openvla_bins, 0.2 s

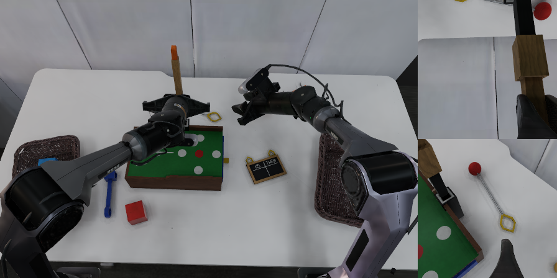R 96 -105 851, -57 -10 81, 65 -66 38, 49. L -79 -107 794, 2 -39 92, -100 -3 1, 16. Camera 884, 1 -48 -88

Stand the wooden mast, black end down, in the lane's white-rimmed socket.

128 128 128 128 128 128 128 128 129 130 128 128 128 0
